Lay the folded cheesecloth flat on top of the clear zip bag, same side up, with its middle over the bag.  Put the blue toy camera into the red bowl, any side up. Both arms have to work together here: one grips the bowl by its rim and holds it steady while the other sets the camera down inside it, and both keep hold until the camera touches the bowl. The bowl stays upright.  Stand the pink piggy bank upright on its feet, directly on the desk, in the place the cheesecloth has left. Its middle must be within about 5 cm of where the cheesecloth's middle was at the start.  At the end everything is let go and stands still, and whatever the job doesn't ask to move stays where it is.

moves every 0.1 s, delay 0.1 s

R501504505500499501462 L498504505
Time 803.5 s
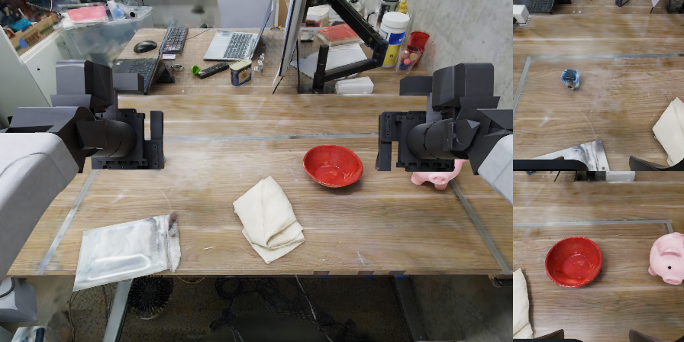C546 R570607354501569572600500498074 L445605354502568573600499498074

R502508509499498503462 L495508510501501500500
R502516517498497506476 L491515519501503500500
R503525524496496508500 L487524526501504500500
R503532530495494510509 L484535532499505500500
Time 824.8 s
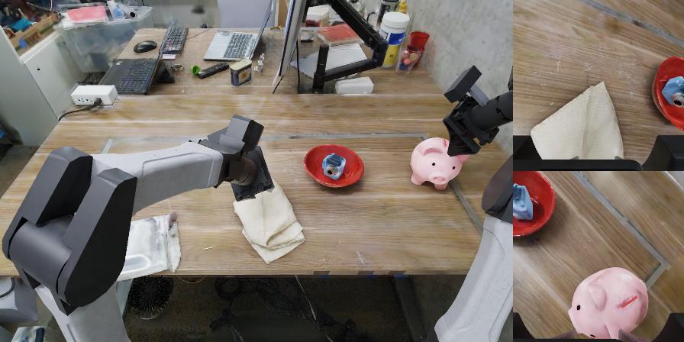C546 R622625385474584548567480572050 L502642364525578558590460515043

R527492493504494486500 L482519476487492496500
R524493493503495488500 L484519477487494497500
R521496492501497490500 L486519477488495498500
R518498491500498491500 L487519478488496498500
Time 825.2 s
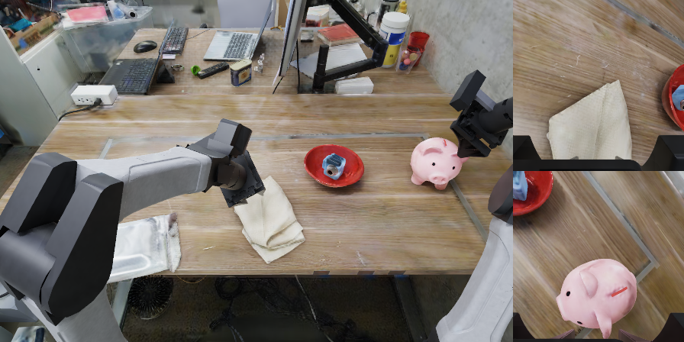C546 R627624385478584550560471575050 L498643362523579557587457523041

R516498491500498491500 L487519478488496499500
R516497491500498492500 L487519478488496499500
R517496490500499492500 L486520478488496499500
R517494491500499492500 L488519478488497499500
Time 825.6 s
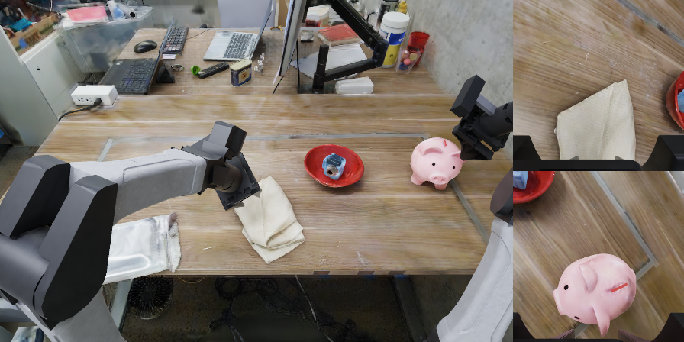C546 R629626385479584550556468576050 L496643361523580556586456527041

R514495491500500493500 L490519479489498499500
R511494491500501494500 L493517481490499500500
R510495491499501495500 L494517481490500500500
R510494492499502495500 L494516483491500500500
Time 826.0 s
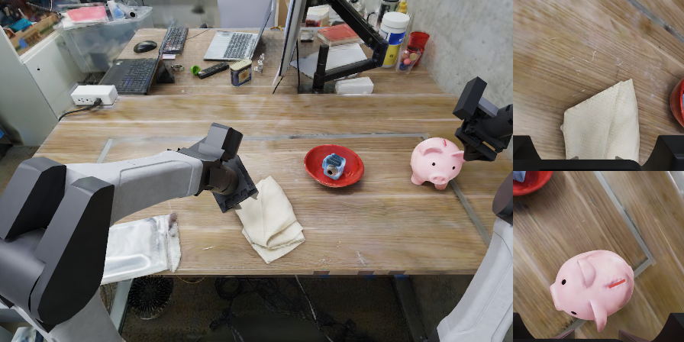C546 R630626384480584550555467577050 L495644360523581555585456529041

R510493492499502496500 L494516483491500500500
R508494493499502496500 L494514485492499500500
R506495494 L496510489494499501500
R502498496 L499505495497500500500
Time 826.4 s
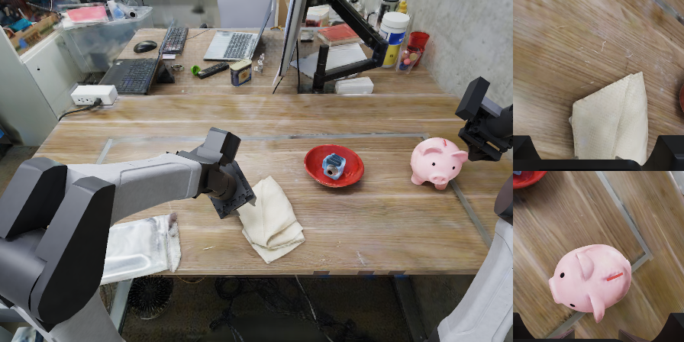C546 R633624383485585551554465576050 L493647356522584549585458533041

R499502498 L500502499
R498505499
R498505499
R499503500
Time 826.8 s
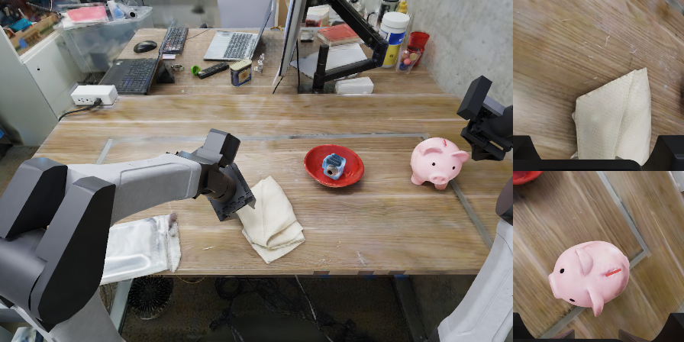C546 R633624382486585550554464576050 L494647355523585548585458533041

R499502501
R499502501
R499502501
R499502501
R499502501
hold
R499502501
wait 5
R499507504 L500504500
R498512508500499501500 L500507499
R498518511 L499509499
R499523514 L500508501
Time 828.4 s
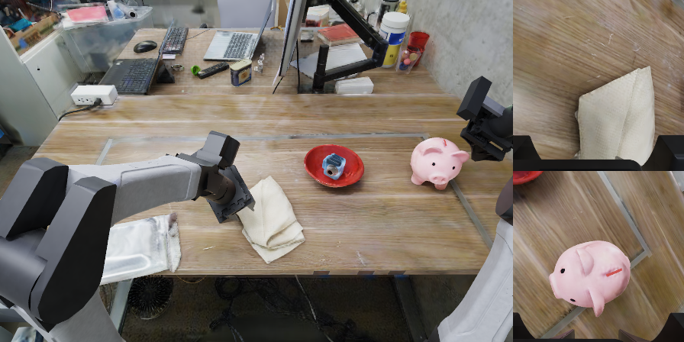C546 R633624382486585550554465576050 L493649354522585547585459534041

R498525515 L501507503
R496525514500499501500 L502505505502501500500
R496521511 L502504505
R497519510 L501505504
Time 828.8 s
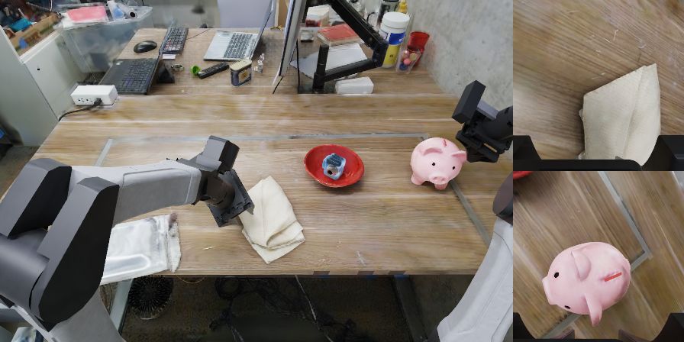C546 R633628385485585550553464577050 L493651354522585547585459534041

R498518509 L501505503
R497519509 L501506503
R496521509499499502500 L501506503
R495522509 L501506503
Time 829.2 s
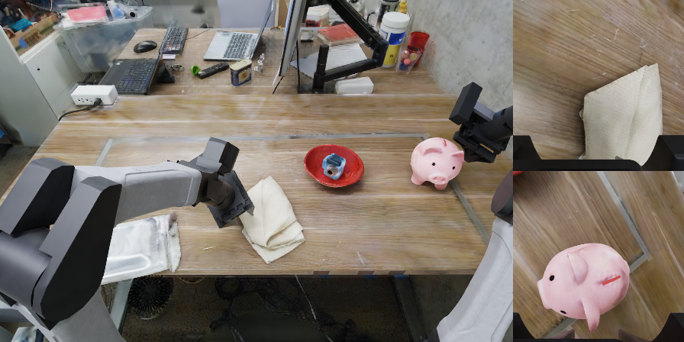C546 R633630387486585551553463576050 L493652354522585547585459534041

R496519507 L501505503
R496515506 L501504503
R496511506 L501502503
R496510506 L501502503
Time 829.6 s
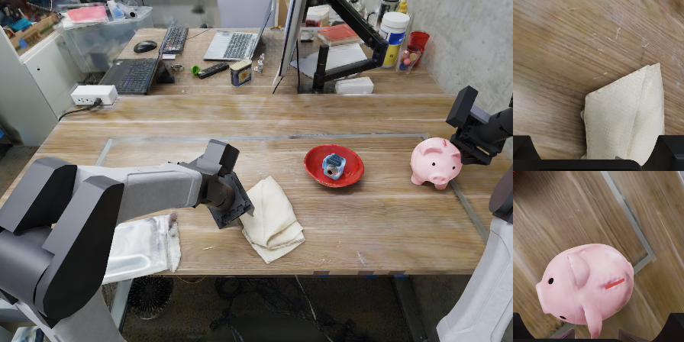C546 R633632387485585550553464577050 L493653354522585548585459533041

R496510505 L501502503
R496510505 L500502502
R496510504
R497509502
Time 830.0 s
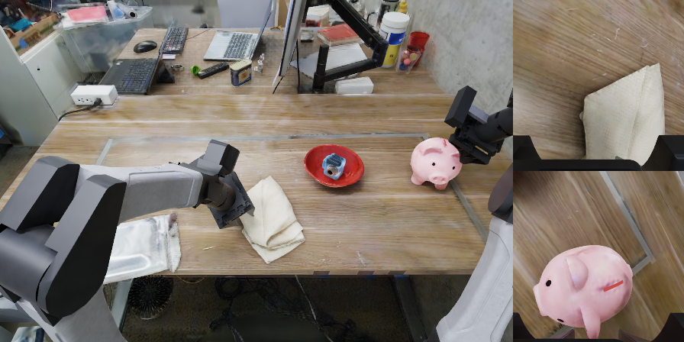C546 R633633389485585550552464577050 L493653354523585548585459533041

R498506500
R499502500
hold
hold
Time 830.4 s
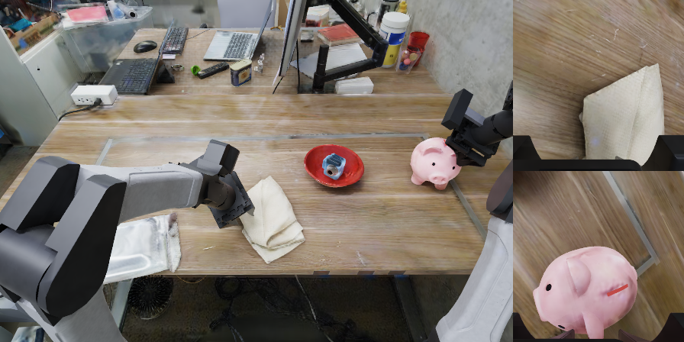C546 R632635389484585550553465577050 L493653355523585548585459532041

L500503500
L500506500
L500509500
L500510500
L500506500
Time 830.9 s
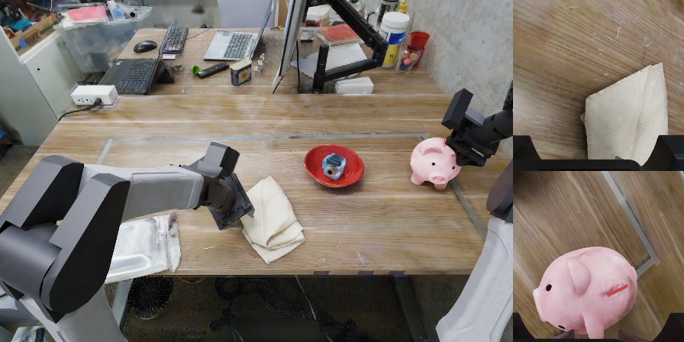C546 R632635389484585550553465577050 L493656354522585548585459533041

L501505501
L501505502
L501507502
L501509501
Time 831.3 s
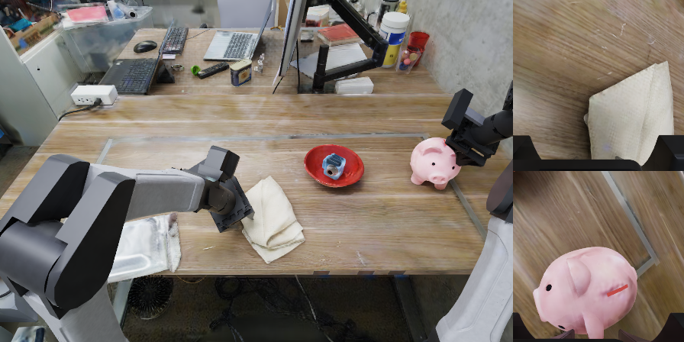C546 R632635389484585550553465577050 L493657354523585548585459532041

L501507500
R500500500 L500500500500500500500
hold
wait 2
R500500500500500500460 L500503500500500500478
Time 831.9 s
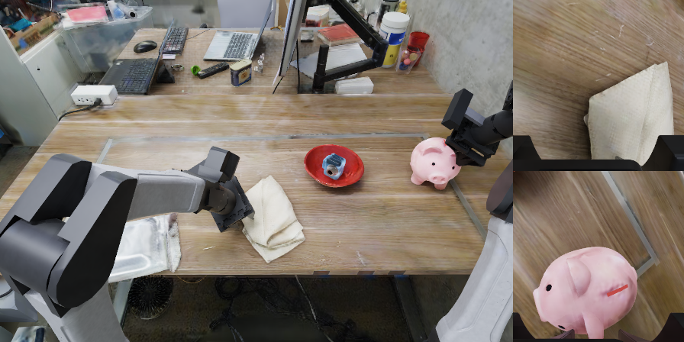C546 R632635389484585550553465577050 L493657355523584549585458532041

R500500500500500500460 L500505500500500500478
R500500500500500500464 L499507499499500500469
R500500500500500500476 L498510496498500501488
R500500500500500500477 L498509495498500501489
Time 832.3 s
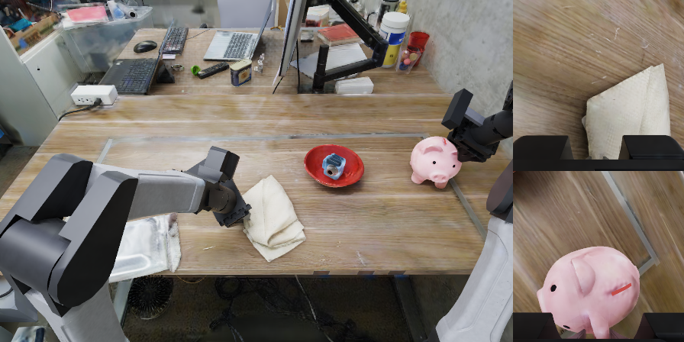C546 R632635389484585550553465577024 L494657356524583551584456531011

R500500500500500500477 L497509495498500502489
R500495500 L497500495497500502489
R500490500 L497490495497500502490
R500484500 L498483495497500502490
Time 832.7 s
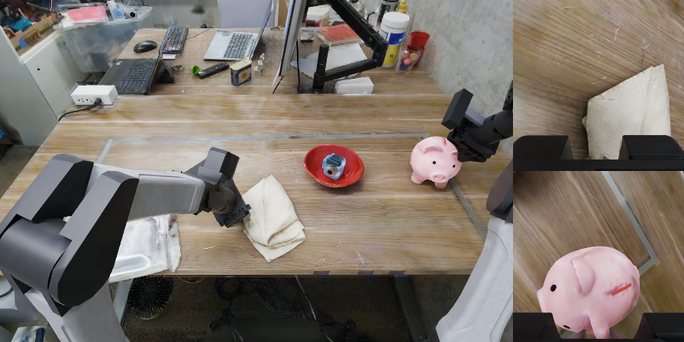C546 R632635389484585550553465577024 L494657356525582551584456531011

R500478500 L498476495497500502490
R500480500 L498478494497500502490
R499485499 L499480495499500501490
R499491497 L500481498500500500491
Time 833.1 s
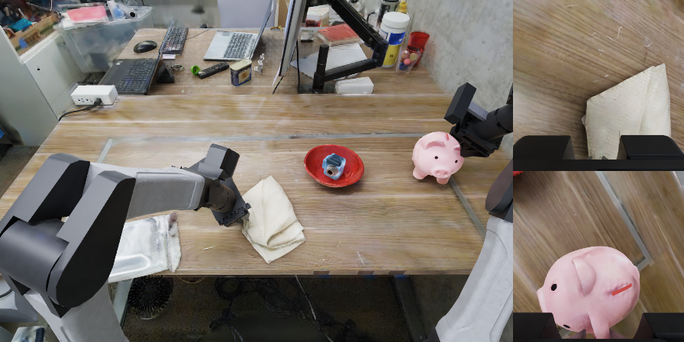C546 R632631390484585551553464577024 L493656355523585548585459533010

R498493497 L501481500
R499492499 L501480501
R500492500 L501480502
R501492500 L502482503
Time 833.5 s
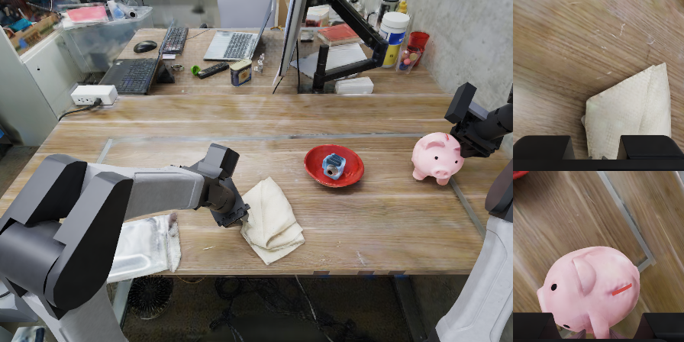C546 R632630389483585550553465577024 L493655354523585547585459533010

R500495500 L502488503
L501495501
hold
hold
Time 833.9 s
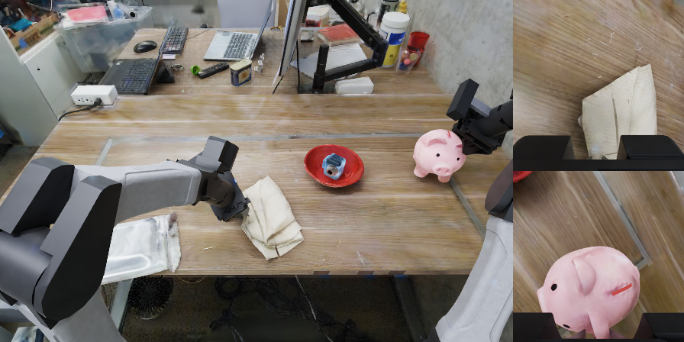C546 R632629389484585550553465577024 L493651355523584548585458532010

hold
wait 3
R493498498 L498498500500501502491
R486496495 L496495499499501504491
R474495488 L492491497498502507491
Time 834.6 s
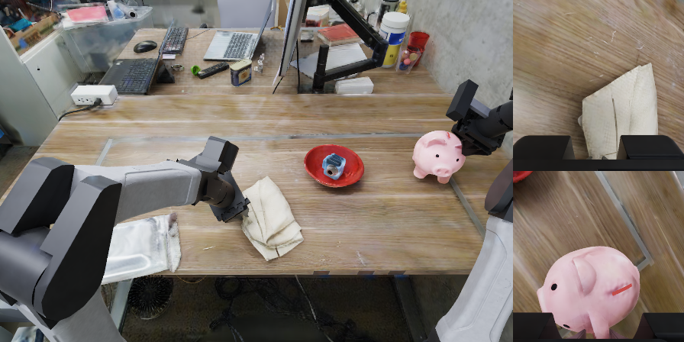C546 R631631388482586548554467578024 L493651354523585548585459532010

R464487482 L488488496498502510491
R473476488506500496490 L488491495498502508491
R475476487506501495479 L485490493497502510491
R479479486508502494479 L481489492496502511491
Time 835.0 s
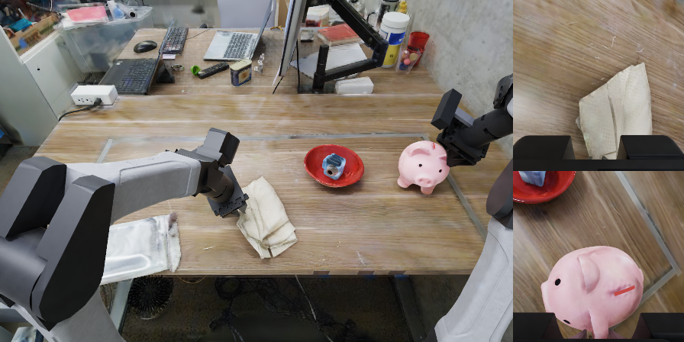C546 R619632382479587545553472580022 L490647354518587546588465531010

R476485479506502494479 L479487492496503512491
R473485476505502494490 L474487492497503511491
R473483479506502494490 L467488491496504511491
R473484478507502494490 L463490491496504511491
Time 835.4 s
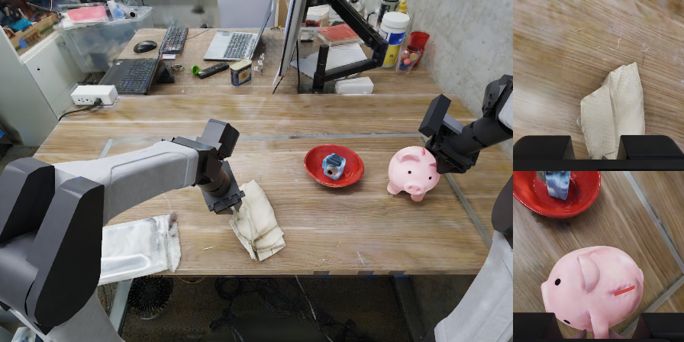C546 R608631373478587544553472580022 L485643353511590543592475529010

R473486477507503494490 L462492493497504508491
R473488476506503494490 L463494493498505506491
R473489476506503495490 L464496493499505504491
R473490477505503495490 L465499493499506503491
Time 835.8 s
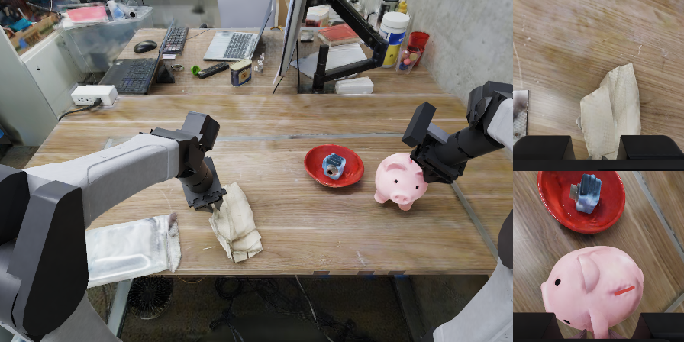C546 R596629365479587546552470580022 L473640352505591542594481528010

R473492476505503495490 L467503490498507501491
R472493476505503495490 L469507487497508501491
R471494477505504495490 L470509486496508500491
R470494478505504496490 L471508487496508500491
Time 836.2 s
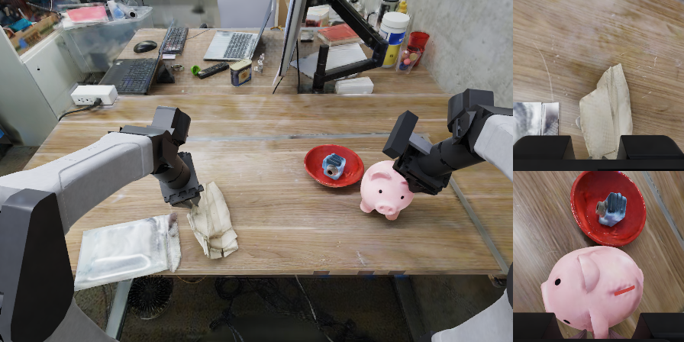C546 R585628356480587546551469581022 L462638353505590543595483525010

R470495481505505496490 L472507487496508499491
R468496484504505496490 L472507487497508499491
R467497487504505496490 L472508486497509498491
R467498489504506497490 L473508486497509498491
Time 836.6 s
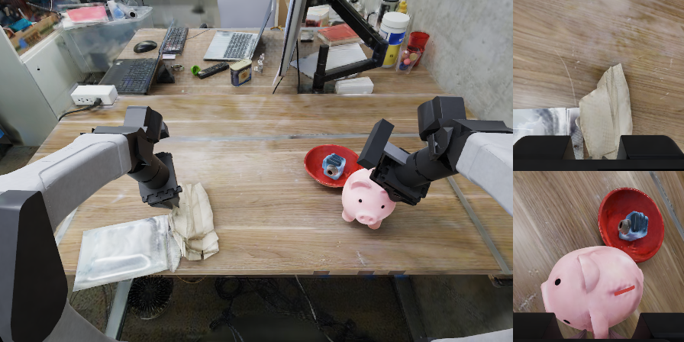C546 R571627350480587546549468581022 L451638352506590543596484521010

R468498492505507497490 L473509487497509497491
R468498495505507497490 L474510487497508496491
R468498499505507497490 L476511487497508496491
R468498503506507498490 L476513488497508494491
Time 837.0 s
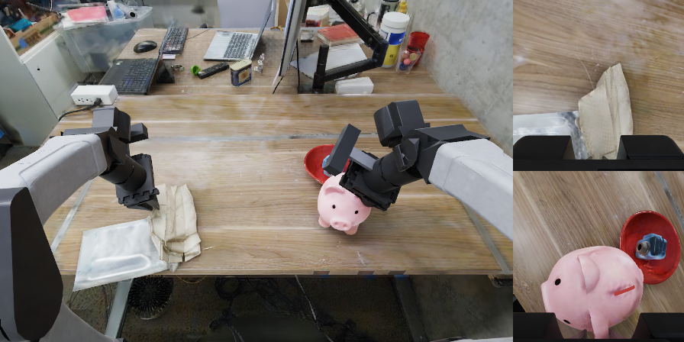C546 R556627347480587545547468582022 L440638351508590543597483518010

R468498507505508498490 L477516488497508493491
R467498512505508498490 L477518489497507492491
R465495517506508498490 L478522490497507491491
R463491521508507499490 L479524491497506490491
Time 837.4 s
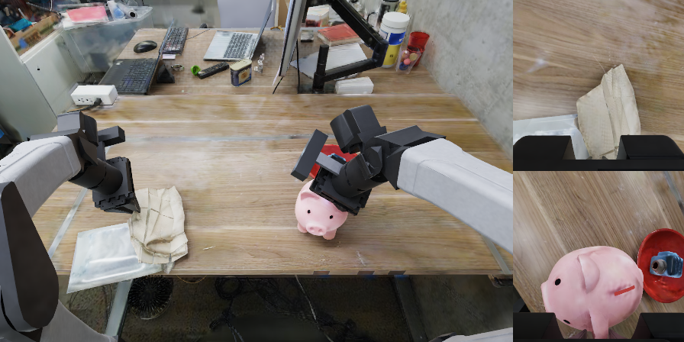C546 R543630347483589543547470583022 L430639349513589543596478515010

R463489522509507500490 L479524492498506489491
R462490522508507500490 L480522494498506489491
R463492521508506500490 L481520495499506488491
R466493519507506500490 L484517498500506489491
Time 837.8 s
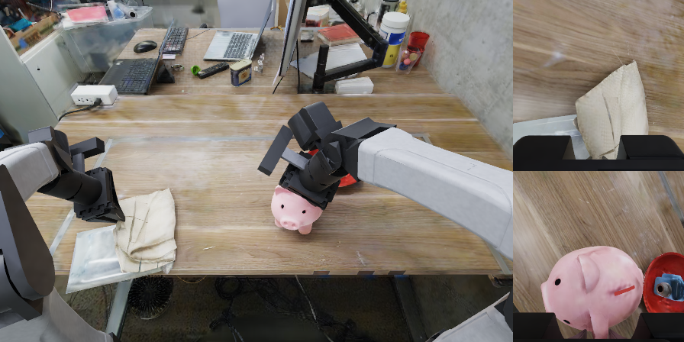C546 R528629351484588544548468582022 L421644346521589541595471514010

R478493515507506500490 L490512500501505491491
R484497512507505500490 L493511499501504492491
R488501510506505499490 L494510499500504493491
R487503510506504499490 L493511499500503493491
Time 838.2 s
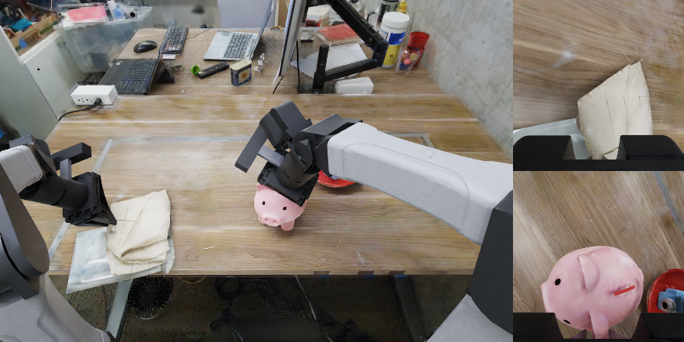C546 R521630352485588545549467581022 L417646346527587542593465511010

R486502511507504500490 L493512499499502493491
R489499511507503501490 L495512498499502494491
R493495512508503501490 L498510499499502495491
R495495512508503501490 L499510498499502495491
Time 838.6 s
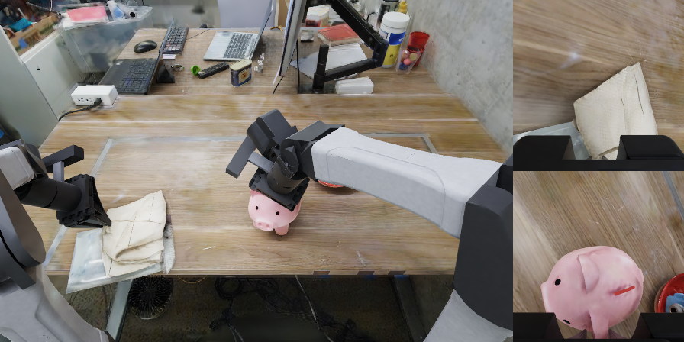C546 R518633352486588544549468581022 L414647346530586542592463510010

R495497511508503501490 L498510499499502495491
R494500510507503501490 L496511498499501494491
R494503508506502500490 L495511498499501494491
R496504507506502500490 L496511498499501494491
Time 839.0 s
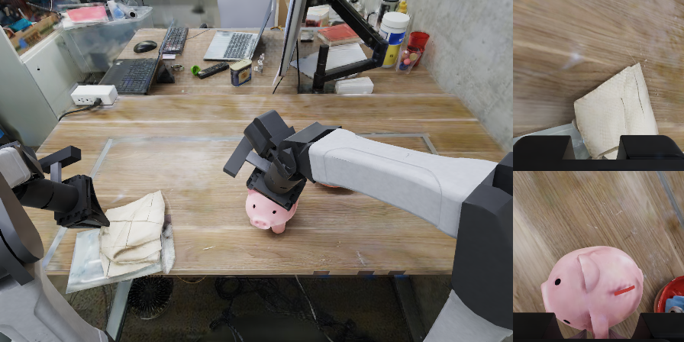C546 R516634353485587546550467580022 L412648346532585543592461509010

R498503507505502499490 L499510498498501495491
R500502506505502499490 L501509498498501496491
R502502506505502499490 L502509498498501496491
R502501506505502499490 L502509499498501496491
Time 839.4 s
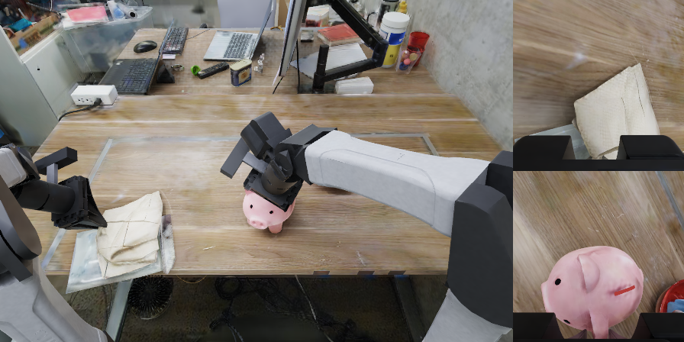C546 R515634353485587547550466580022 L411648346533584542591460509010

R502501505505502499490 L502509499498500496491
R503501505504502499490 L502508498499500497491
R503502503503502499490 L501505498
R503502501 L501503498
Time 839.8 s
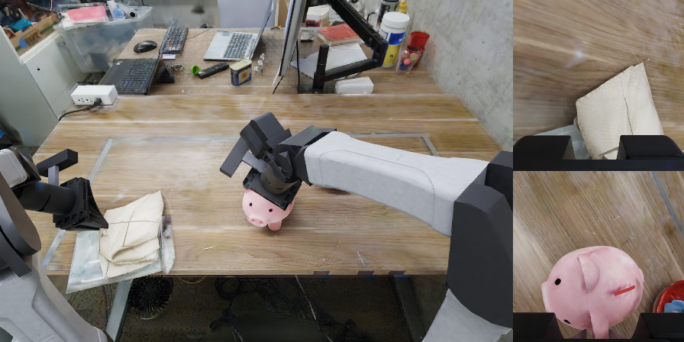C546 R515634354485586549551464578022 L412649346535584542590458509010

R502501500 L501504498
L501503498
R502501499 L501503498
R502501498 L501503498
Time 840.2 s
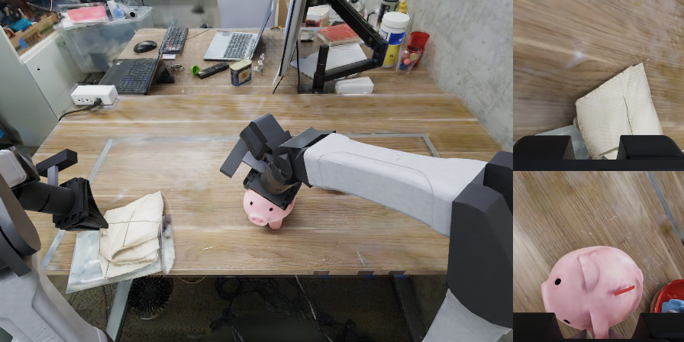C546 R515634355486585551552462577022 L412649346535584542590458509010

R502500498 L501503498
R502501498 L501503498
R502501498 L501503499
R501500498 L500502499
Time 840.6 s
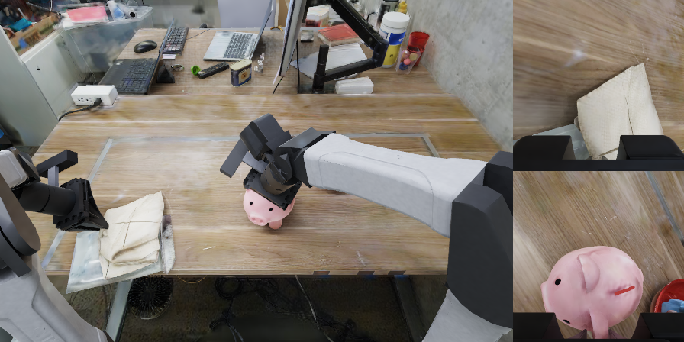C546 R515634355486585551552462577022 L412650346536584542590457509010

R501500498
R501500498
R501501498
R501501498
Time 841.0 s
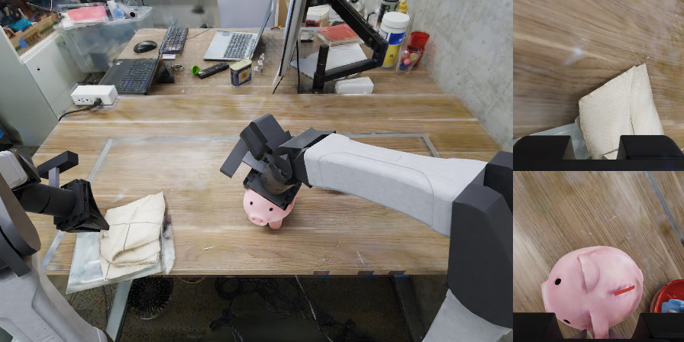C546 R515634355486585551552462577022 L412650345536584541590457509010

R501500498
R501500498
R501500498
R501500498
R501500498
R501501498500500500527 L499500501500500501523
R501500498500500500527 L499500501500500501523
R501501499500500500525 L499500501500500501521
R499497501500500500505
R498496502
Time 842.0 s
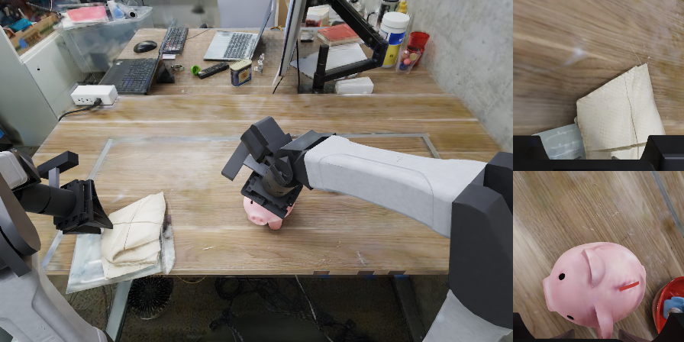C546 R516635354487586550551463577048 L412650345536584541590457509032

R498496502
R497496503
R497496503
R498490500 L499494501
R499485496 L498488501500499501500
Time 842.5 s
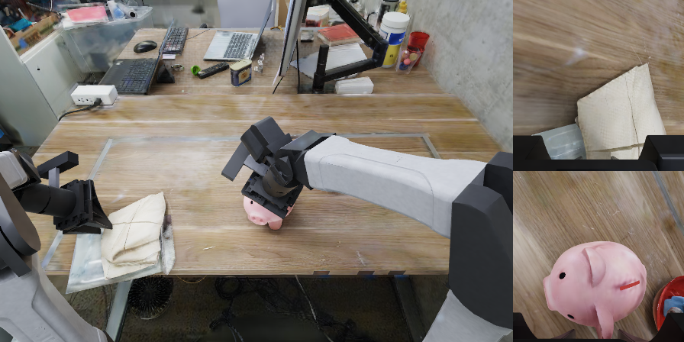C546 R516635354487586549551463577048 L412650345535584541590458509032

R501476491501500502500 L496477501501497503500
R503468485502501503500 L494466501501496505500
R505459481502503507500 L494452501502494507500
R506455478502505510500 L494440502503493509500
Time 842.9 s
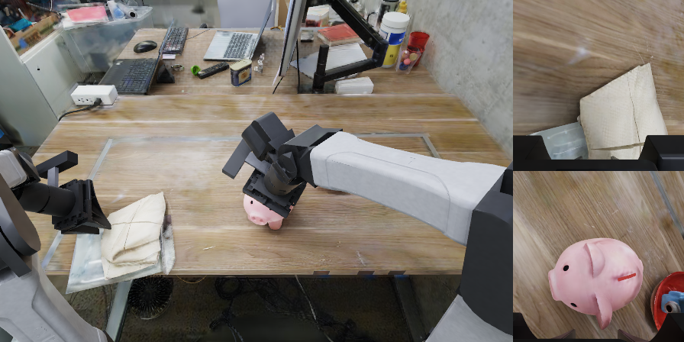C546 R517629350486585550553464577048 L410648345532585541591460511032

R506460479501506511526 L497440501504492509540
R505468480499506510526 L499446499503492508540
R502482486498504507514 L503463496500494504529
R499493491497502504500 L506476495499496502508
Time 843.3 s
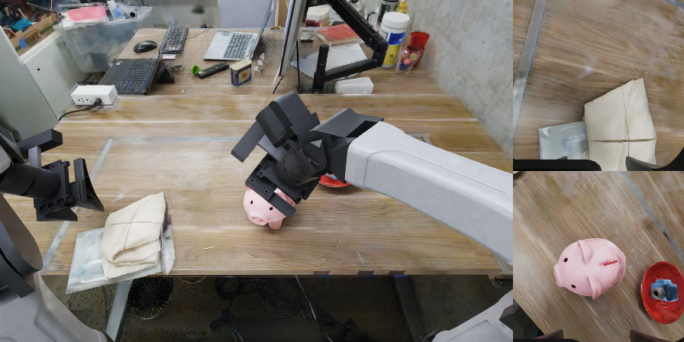C546 R520617345482582554561466571075 L407635347521586547594469515075

R498499494497500502500 L506483495
R497499496 L506484495
R496498498 L506483496
R496498499 L506483496
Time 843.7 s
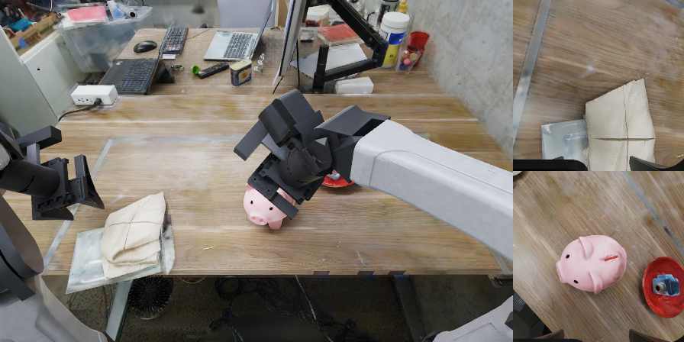C546 R521617344482583552562468572074 L408634346520587545594470517075

R496498500 L505484498
R497499500 L503488500
L501493501
L500499501
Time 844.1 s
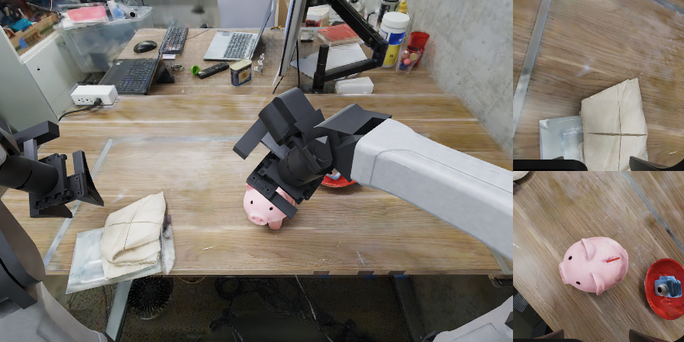C546 R520616344481583552562469572074 L409630345519586547594470517075

hold
hold
hold
hold
